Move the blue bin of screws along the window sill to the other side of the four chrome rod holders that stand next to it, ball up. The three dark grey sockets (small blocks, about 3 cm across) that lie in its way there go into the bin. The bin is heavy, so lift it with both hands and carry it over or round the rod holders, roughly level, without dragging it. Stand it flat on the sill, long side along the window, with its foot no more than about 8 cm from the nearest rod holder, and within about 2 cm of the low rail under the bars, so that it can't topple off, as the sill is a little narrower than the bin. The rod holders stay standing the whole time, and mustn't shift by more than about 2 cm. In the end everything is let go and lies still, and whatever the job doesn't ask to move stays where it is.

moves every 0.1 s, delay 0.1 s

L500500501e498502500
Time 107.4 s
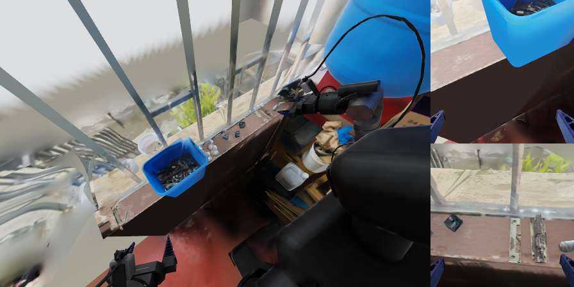C559 R578636388440557557570503571104e650638318 L446637250487558580599499517103e505597153

L498501504501500498500e493507502
L497503509501501495500e484513504
L494504513501501493500e476519508
L492504518501501492500e470523512
L490504521500501492500e465524516
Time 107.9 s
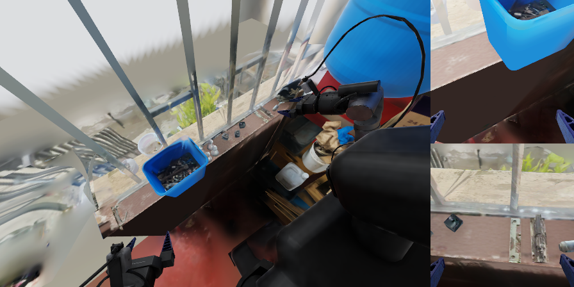C559 R578636388440557557570503571104e650638318 L445639254492559581598491516103e498602156

L488502524499501491500e461523521
L485499526498501491500e458521527
L483496528497500491500e457517531
L481492528496498492500e459512534
L479488526494496494500e461506536
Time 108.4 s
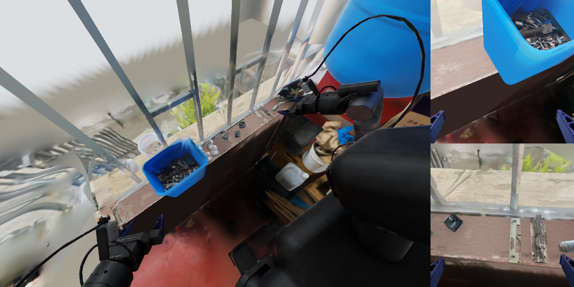C559 R578636388440557557570503571104e650638318 L438639266502563577595476517103e479612169

L478484523494495495500e464500536
L479479520494494496500e468494535
L479477516494492496500e473490533
L480475513495491497500e478488529
L482476509496491498500e483487524
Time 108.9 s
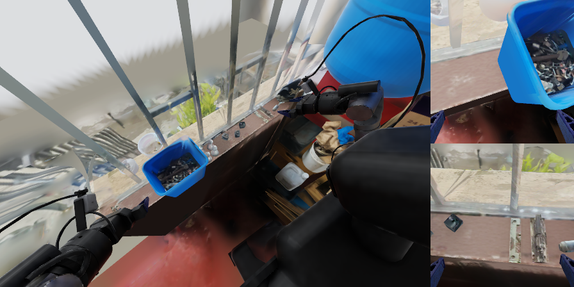C559 R578636388440557557570503571104e650638318 L427631276499572569590471532103e463610186

L485479506497492499500e487488519
L489483503497494499500e491490514
L494490501498497499500e495493509
L497495501e498498503
hold
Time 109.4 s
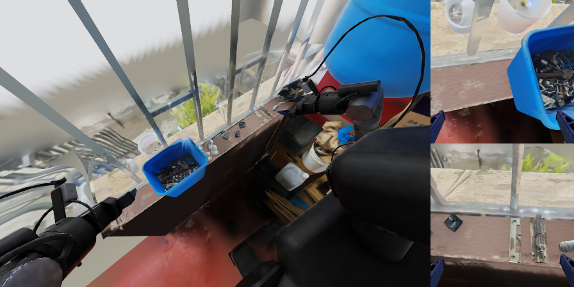C559 R578636388440557557570503571104e650638318 L422623278493576565586471543103e458605194

hold
hold
hold
R488509500499504499485
R476518499498508498485
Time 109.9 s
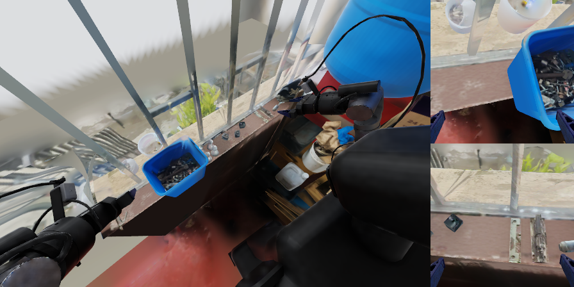C559 R578636388441557558572503570101e649638318 L422622278493576565585471543103e458605194

R473517495498505498491
R474517496498506498483
R472520498498508497484e483498513
R467522495497507497491e479497515
R478515497499505497500
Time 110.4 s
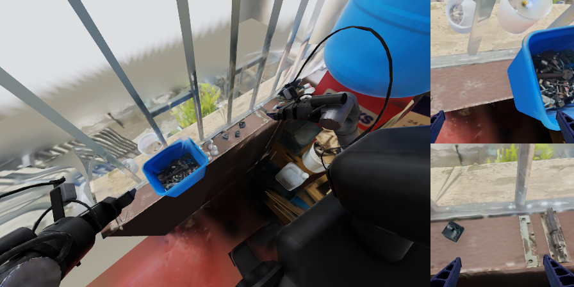C559 R565645388453561564581503558074e640640323 L421622278493576565585471543103e458605194

R478516497498506498489
R474520498497508498489
R468523496497508498494e468499511
R478516497498506498500e480496509
R479516498498505497495
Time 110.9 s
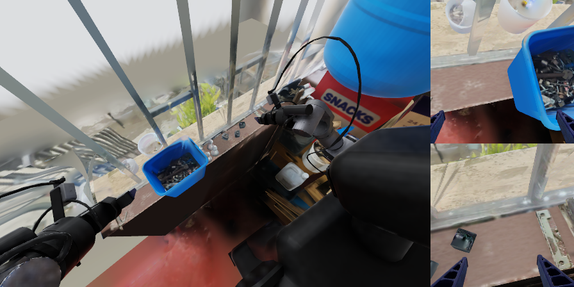C559 R552654387464565567589502546063e627640327 L421622278493576565585471543103e458605194

R476518499497508498495
R474519497497507498500
R479516498498506498500
R488510499498503499500
R490508499498503499500e491494505
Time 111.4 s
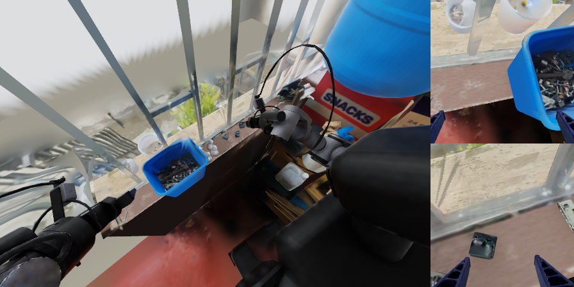C559 R542662387473568568593501536059e614641329 L421622278493576565585471543103e458605194

R490507500499504499500e490494505
R490507500
R492507499499502499500
R493505499
R494504499499502500500
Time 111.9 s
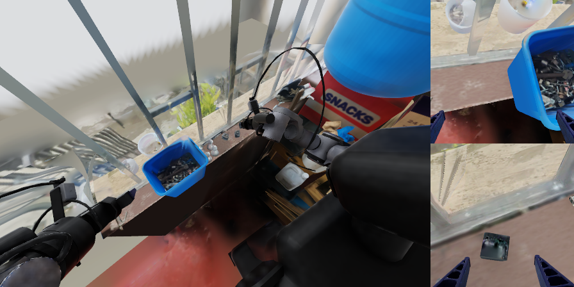C559 R538665387477570568595500531059e609639330 L421622278493576565585471543103e458605194

R495504500
R495504499500502499500
R495503499e496495504
R495504499499501500500e497494505
R499502501
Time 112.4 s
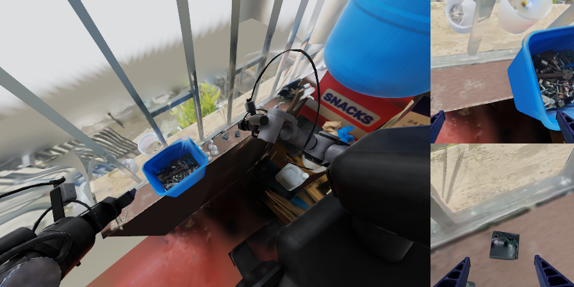C559 R535667386480570568596501528059e606638330 L421622278493576565585471543103e458605194

R500501501
hold
hold
R499510507
R498521514
R501527515500501498500
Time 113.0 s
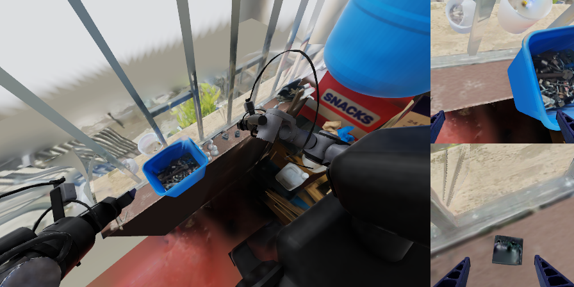C559 R534670389479570568596501528059e606638330 L421622278493576565585471543103e458605194

R500527512
R499516505500500499460
R501507500500500500460
R499501499500500500460
R499500499500500500469
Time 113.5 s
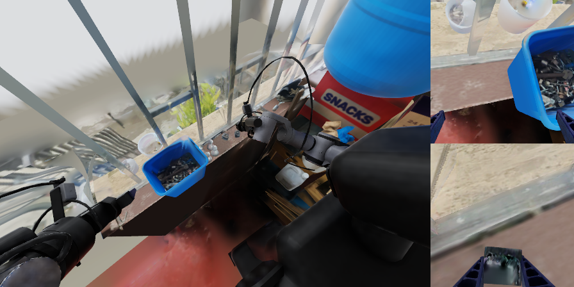C559 R534678393481570568596500527032e606639329 L421622278493576565585471543103e458605194

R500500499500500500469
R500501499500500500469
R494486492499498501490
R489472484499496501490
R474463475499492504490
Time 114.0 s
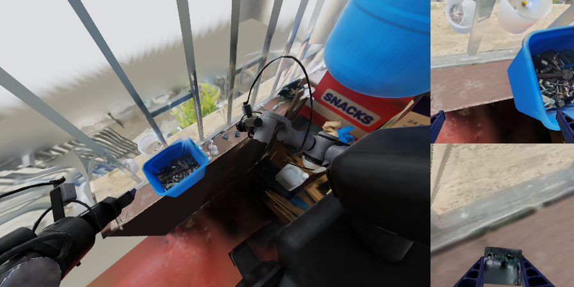C559 R533675390480571567596500529027e605639329 L421622278493576565585471543103e458605194

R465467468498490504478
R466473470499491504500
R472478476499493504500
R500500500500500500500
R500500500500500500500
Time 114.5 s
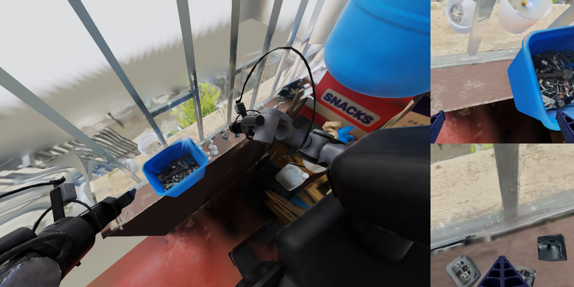C559 R520662378467571562591506541000e598636330 L421622278493576565585471543103e458605194

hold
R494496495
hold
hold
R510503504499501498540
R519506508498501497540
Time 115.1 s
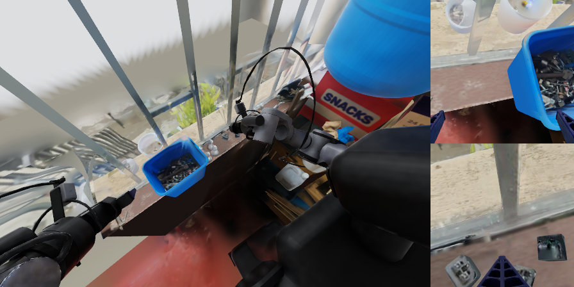C559 R520663378468572562591506541005e599636330 L421622278493576565585471543103e458605194

R522507511498502497538
R514505507499502498518
R511503505499501498515
R511503505499501498511e510493508
R511503506499501498506e511492508
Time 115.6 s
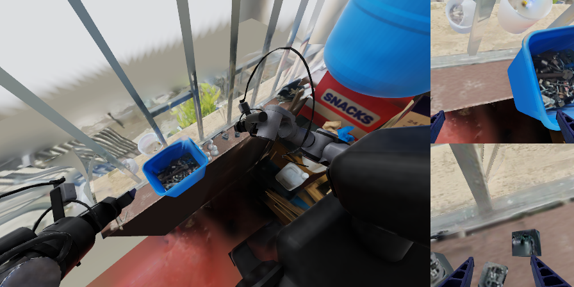C559 R528666381472575560592503539055e602636331 L421622278493576565585471543103e458605194

R508502505
R506502504
R506502503500501499500
R505501503
R506501503e507492507
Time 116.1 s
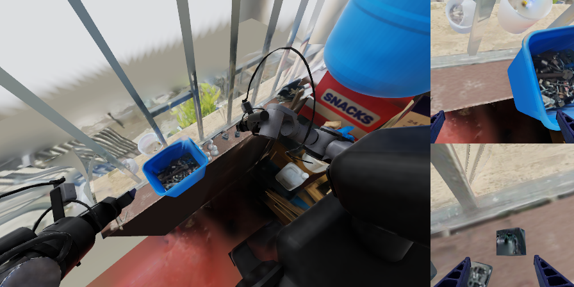C559 R531667382474576560592501538058e606634333 L421622278493576565585471543103e458605194

R506501503500501499500e508490508
R503499503
hold
R501500501
R501500501
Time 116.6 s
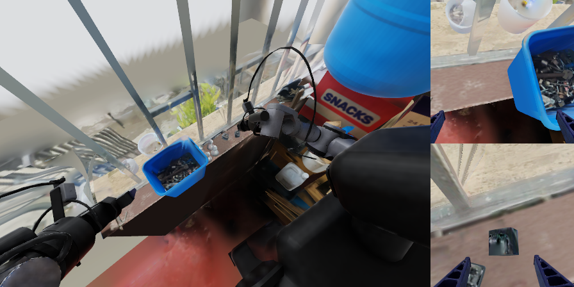C559 R533667383476576560593500537058e608632335 L421622278493576565585471543103e458605194

hold
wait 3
R498511507
R495523514
R497529514
R497528510
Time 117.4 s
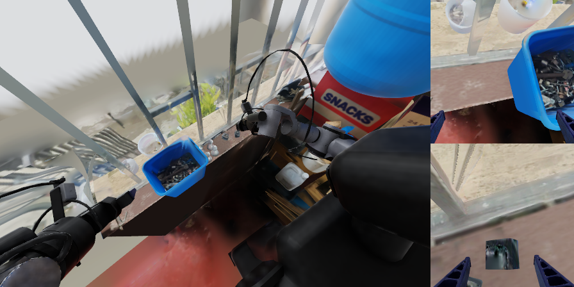C559 R532672387475576560593500537058e608632335 L421622278493576565585471543103e458605194

R499516505499500500460
R500506501499500500460
R499500500500500500460
R500500500500500500468
R499500500500500500468
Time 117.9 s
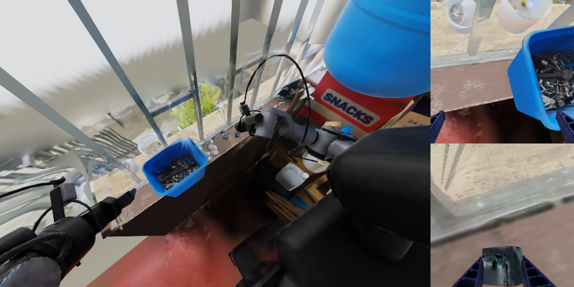C559 R531678389476576560593500537033e607634334 L421622278493576565585471543103e458605194

R499500500500500500468
R494486492500498501490
R489471485499497501490
R476464476499494504490
R467466470499492505490
R468473470498492504490
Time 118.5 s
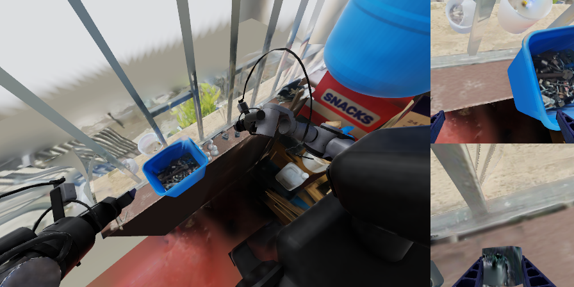C559 R525668382470577557590503543033e604631335 L421622278493576565585471543103e458605194

R472477476499493504490e486487504
R476481478499494503490e488487505
R485488486500496501490
R484488486499496502490
R480485481498495502490
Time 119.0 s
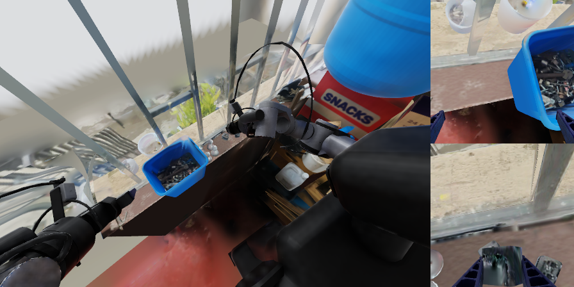C559 R513659371460576552585509552033e597626336 L421622278493576565585471543103e458605194

R476481478499494503490
R485487486499496502490e493487504
R485488485499496502490e493486505
R481484484500496502490
R475482478499494503490
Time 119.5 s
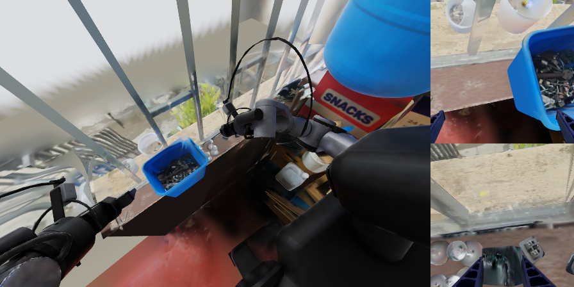C559 R503651362453575546580514558033e592622337 L421622278493576565585471543103e458605194

R484489485499496502490
R485488486499496502490
R480485482498495502490e488483501
R475481478498494503490e485480500
R485488488500497501490
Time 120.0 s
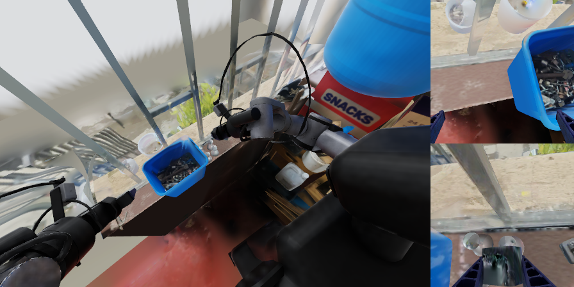C559 R492644353446574540574519565033e585617336 L421622278493576565585471543103e458605194

R485489485499497501490
R480486481498495502490
R476482477498494503490
R484488486499497502490e493485500
R483491484499496502490e493485500
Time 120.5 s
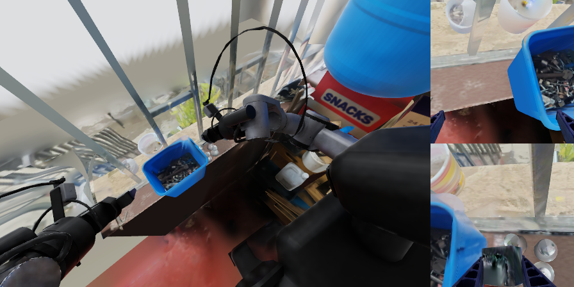C559 R483637344441573533568523570033e578611334 L421622278493576565585471543103e458605194

R479492483499495502490
R474491475498494503490
R484495484498496502490
R484499484498496502490
R478501480498495503490
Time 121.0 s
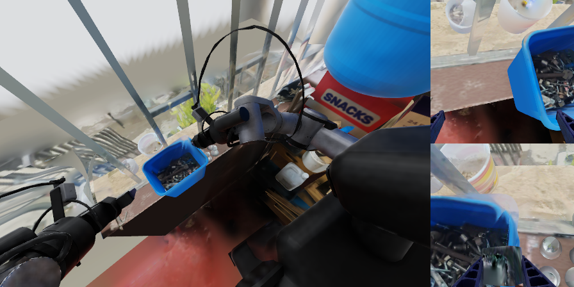C559 R473634335435571526561528574033e573607331 L421622278493576565585471543103e458605194

R473502473498494504490e488493492
R484502485499497502490e494490497
R484508487499497501490
R478513485498496502490
R476516481498496502490
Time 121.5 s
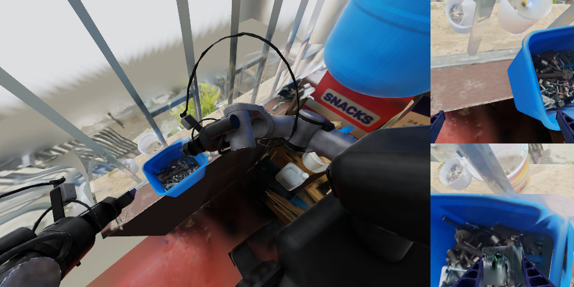C559 R462635325430569518553533578033e569605328 L421622278493576565585471543103e458605194

R478520488499498501490e490498490
R478525490499498501490e490497490
R485520495
R488520497
R488519500
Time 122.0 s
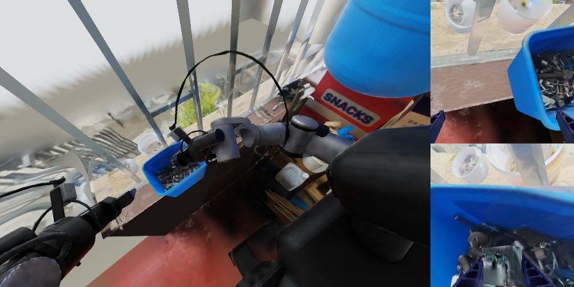C559 R451645320427567514549536579033e564606323 L421622278493576565585471543103e458605194

R490520500e494496494
R494513501e497492498
R495509503
R495509503
R496510500
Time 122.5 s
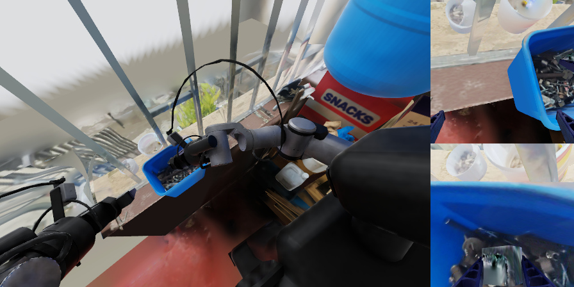C559 R447652320427567514549536579033e561605320 L421622278493576565585471543103e458605194

R497508500
R497507501e498493499
R497506500e498491500
R498504504
R498505504
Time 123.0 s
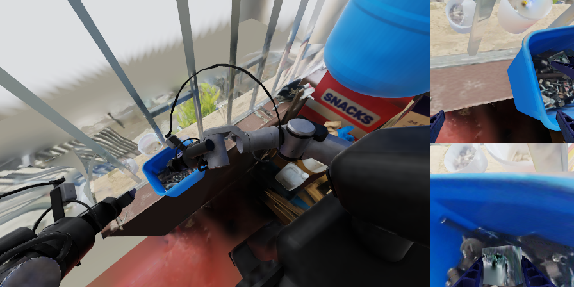C559 R445655319427567514549536579033e560604318 L421622278493576565585471543103e458605194

R497505501
R499503499
Re500495501
Re500495501
hold
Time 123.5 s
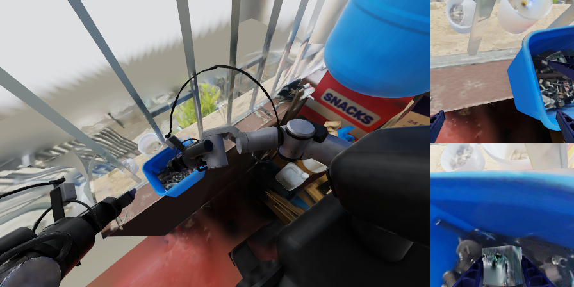C559 R445657319428567514549537579033e559604317 L421622278493576565585471543103e458605194

hold
hold
hold
R500500500500499500514
R500500500500499500513
R499500501500500500511
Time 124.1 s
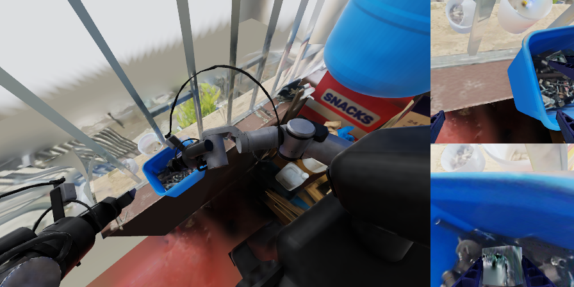C559 R445657319427567514548536580039e559603318 L421622278493576565585471543103e458605194

hold
hold
R500500498
R509484498
R518469498
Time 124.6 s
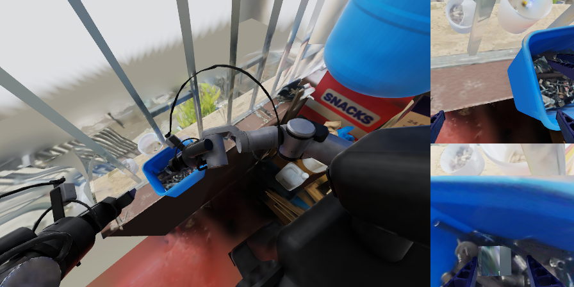C559 R445656320428568514549536579045e560602319 L421622278493576565585471543103e458605194

R526456503501499500500
R531454505501497500500
R530464511502497499506
R528476514502497498506
R527482516502496498500
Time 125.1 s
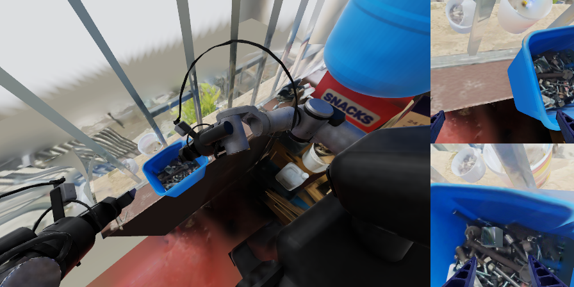C559 R459638323429569513547534581049e570594331 L421622278493576565585471543103e458605194

R518487513
R518494515502497498506
R524497518503496497506
R529496526503496498500
R519498515502497498500
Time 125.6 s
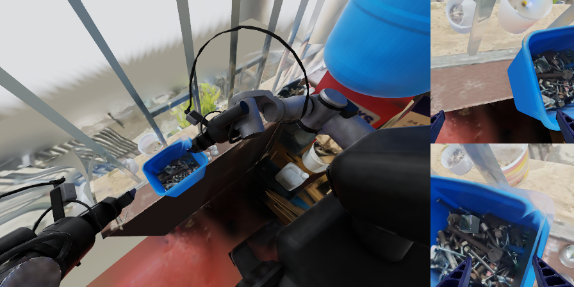C559 R471634331430571511542528586056e580591337 L421622278493576565585471543103e458605194

R519502516502497498500
R524505518502493498500
R529507525503494498500
R518504515502496499500
R517507513502495499500
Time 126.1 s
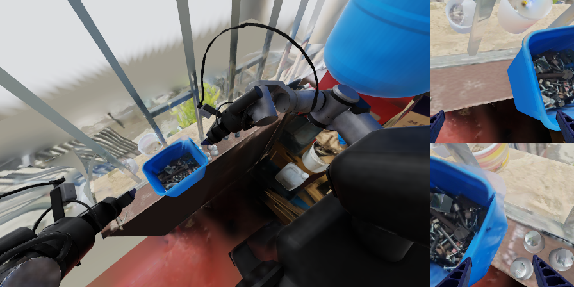C559 R483636340432573508535523591056e592593343 L421622278493576565585471543103e458605194

R522510517502493499500
R528514523502493499500e526515507
R518509514502496499500e517512504
R519510513502496499500
R522511516503493499500
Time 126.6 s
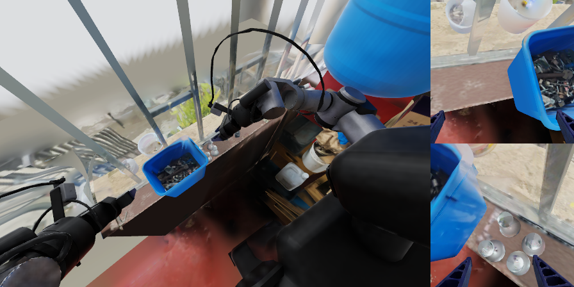C559 R493641347433575503525518595056e601597346 L421622278493576565585471543103e458605194

R528515523503493499500
R517509515501495500500
R518510515501496499500
R522511518503494500500
R528515524504494499500
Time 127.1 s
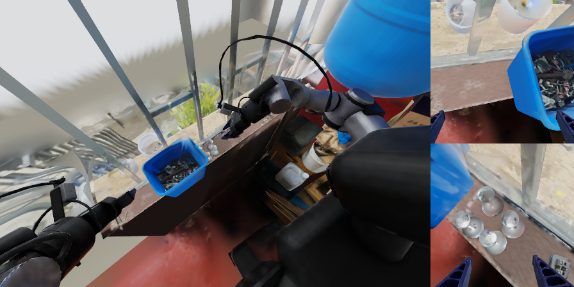C559 R504647355434576499513513598056e611600347 L421622278493576565585471543103e458605194

R518510515502496499500
R518509515502495500500
R523512518503493500500
R528516524503494500500e518512497
R518509515501496500500e511510498
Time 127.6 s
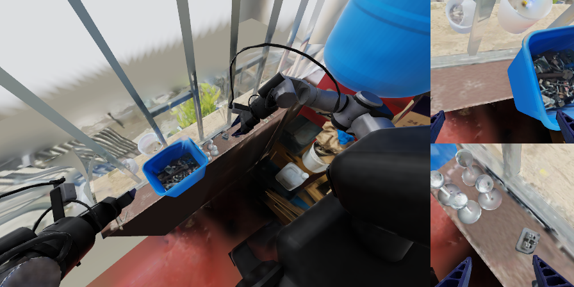C559 R515654363436576495500507600056e620602346 L421622278493576565585471543103e458605194

R519511516501497500500
R520512517503494500500
R523515519503495500500
R517510515502496500500
R511507511
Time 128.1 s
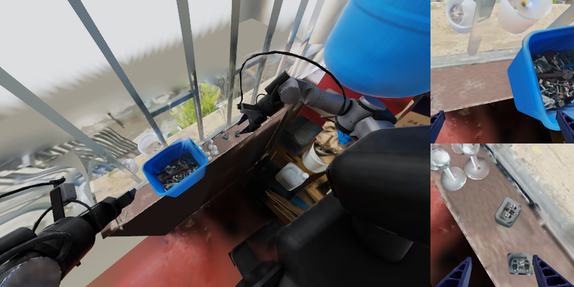C559 R525660370436577492489502599056e625606345 L421622278493576565585471543103e458605194

R507507507
R506509506500499500500
R505509507
R503507505500499500500
R502506503
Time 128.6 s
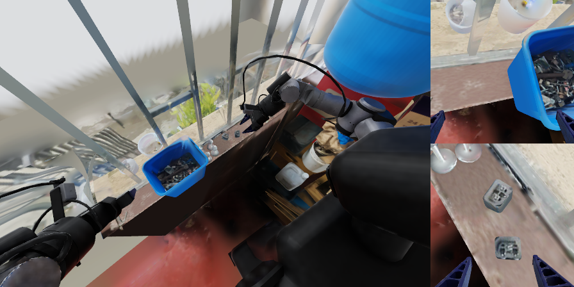C559 R529664374437577491487501599056e626608345 L421622278493576565585471543103e458605194

R502505503
R502505503500500501500
R502504503501499501500
R502504503
R501502503
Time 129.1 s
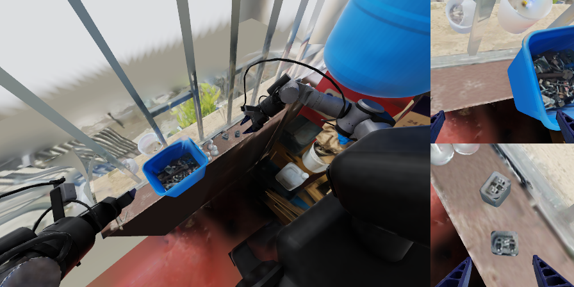C559 R530667375437577490485500599056e626609344 L421622278493576565585471543103e458605194

R501501501
hold
hold
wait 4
R492511500500502500500
R485521500500505500500
